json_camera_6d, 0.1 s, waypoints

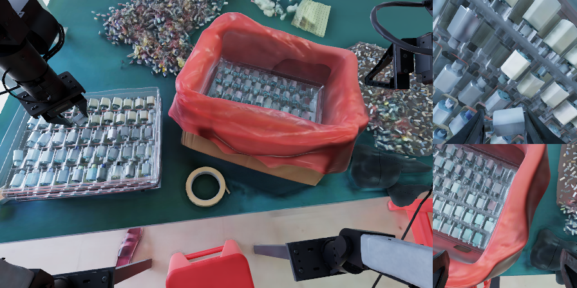R 316 -116 345, -10 -2 100, 99 -7 9, 98. L -332 -62 468, -8 46 89, 70 -61 38, 36. Camera 547, 6 -45 -89
{"right": {"position": [0.316, -0.116, 0.345], "rotation": [-0.067, -0.997, -0.030, 0.993, -0.069, 0.093], "gripper": 0.098}, "left": {"position": [-0.332, -0.062, 0.468], "rotation": [-0.711, -0.648, 0.272, 0.699, -0.609, 0.375], "gripper": 0.036}}

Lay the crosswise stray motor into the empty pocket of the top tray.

{"right": {"position": [0.316, -0.116, 0.345], "rotation": [-0.067, -0.997, -0.031, 0.993, -0.069, 0.093], "gripper": 0.098}, "left": {"position": [-0.380, -0.086, 0.474], "rotation": [-0.985, -0.170, -0.041, 0.133, -0.883, 0.450], "gripper": 0.026}}
